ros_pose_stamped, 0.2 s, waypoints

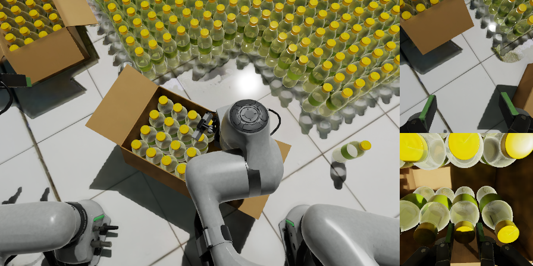R 211 -119 169, 0 -1 -100, 89 -45 0, 36. L 343 445 370, 44 -2 -90, 3 -100 4, 90. Camera 57 -47 925, 28 3 -96, 2 -100 -3
right_pose: {position: {x: 0.2106, y: -0.1194, z: 0.1690}, orientation: {x: 0.852, y: 0.523, z: -0.003, w: 0.001}}
right_gripper: {position: 0.0360}
left_pose: {position: {x: 0.3432, y: 0.4454, z: 0.3700}, orientation: {x: 0.974, y: 0.021, z: 0.226, w: 0.015}}
left_gripper: {position: 0.0903}

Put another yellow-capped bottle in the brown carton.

right_pose: {position: {x: 0.2113, y: -0.1198, z: 0.1904}, orientation: {x: 0.852, y: 0.523, z: -0.003, w: 0.001}}
right_gripper: {position: 0.0454}
